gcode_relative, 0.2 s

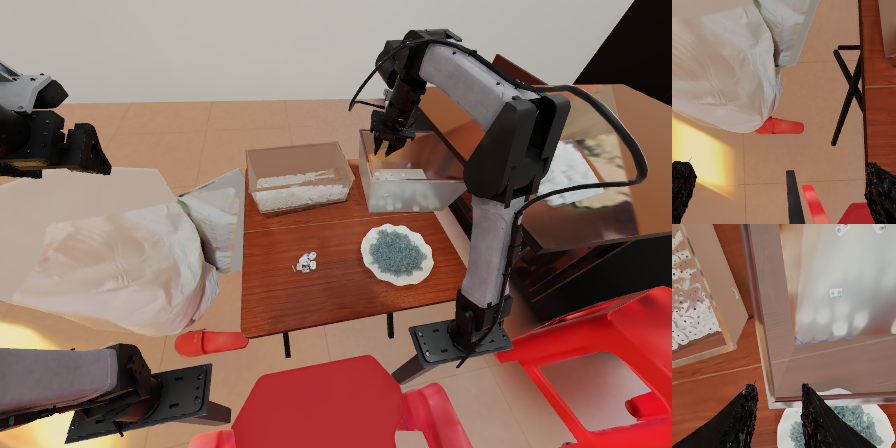R 422 -219 200, 20 5 -98, -26 -96 -11, 27. L 273 348 306, 44 -2 -90, -3 -100 1, 94. Camera -104 28 577, 62 -17 -77, -19 -98 7

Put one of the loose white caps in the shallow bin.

T1 G91 G1 X-14.5 Y21.8 Z-8.2 A0.4 B2.0 C-2.8 S26.6
